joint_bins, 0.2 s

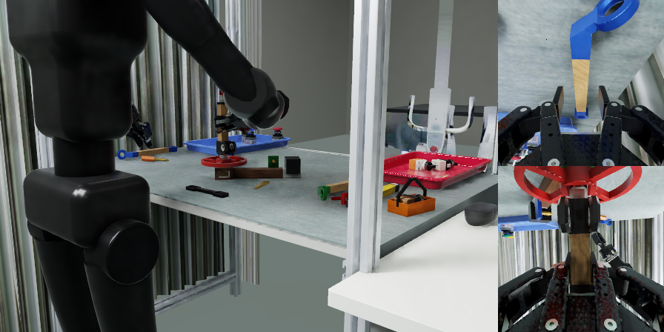R joints -31 -20 46 -78 -126 38 -12, 409 21 140, 23 92 -31, -97 25 3, 23. L joints -72 45 -139 -51 -139 6 4, 466 497 46, 52 7 -85, -13 99 0, 44. Camera -503 -952 289, 71 68 -19, 69 -72 -1

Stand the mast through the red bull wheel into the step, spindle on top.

122 129 130 141 130 144 136 37 128 128 128 128 128 128 128 127
